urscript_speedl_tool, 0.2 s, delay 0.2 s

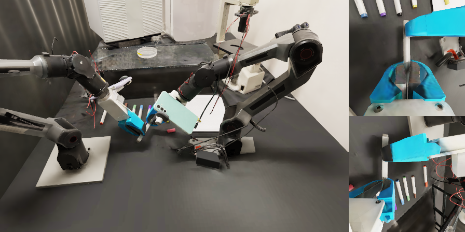R -96 517 611, -64 75 17, -72 -66 23, 9. L -124 513 546, 54 84 5, 83 -51 -25, 10. Camera 569, -1 62 78, 100 1 0

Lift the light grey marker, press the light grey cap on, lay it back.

speedl(in_tool([0.001, 0.000, 0.001, -0.01, -0.01, 0.01]), a=5) # right
rq_move(206) # right
speedl(in_tool([0.001, 0.002, 0.002, -0.01, -0.03, -0.01]), a=5) # left
rq_move(255) # left
